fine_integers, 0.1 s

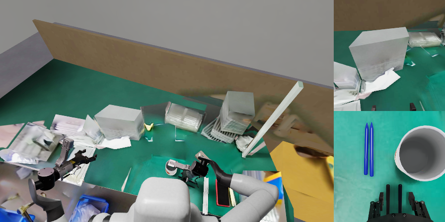R 325 -103 40, 11 31 -94, 94 -33 0, 51. L 358 429 283, 75 -32 -58, -37 -93 3, 71. Camera -59 -8 1217, 62 1 -78, 3 -100 1
32499,-10316,4005,-23856,-16854,-4104,5122,35842,42905,28312,25890,-4785,13201,7060

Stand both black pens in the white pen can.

32194,-10163,4086,-23816,-16797,-4141,5112,35842,42905,28312,25890,-4785,13201,7060
